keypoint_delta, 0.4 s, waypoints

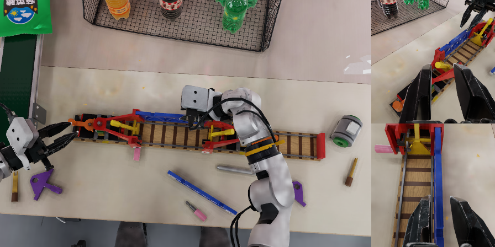R -4 758 230, -71 70 5, 8 1 100, 19. L -243 667 166, 75 35 56, 62 -8 -78, 21. Camera 850, 0 97 26, 100 0 0

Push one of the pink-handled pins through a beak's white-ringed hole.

R520472488490490510497489519 L515517487495513501479518510
